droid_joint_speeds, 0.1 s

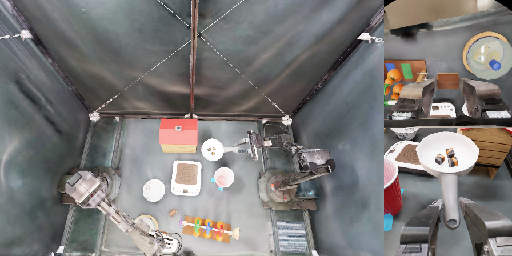R joints -80 -3 60 83 71 -150, 190 -233 129, -7 93 -35, 99 10 8, 20. L joints -37 17 -5 9 81 60, -228 112 145, 15 -5 -99, 17 98 -2, 35. Camera -226 7 1233, 43 -1 -90, 2 -100 2

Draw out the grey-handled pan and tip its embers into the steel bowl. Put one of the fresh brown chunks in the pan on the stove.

[0.48, -0.36, 0.15, 0.30, -0.15, 0.16, 0.90, 0.03, 0.03, -0.06, -0.07, 0.07, -0.46, 0.70]
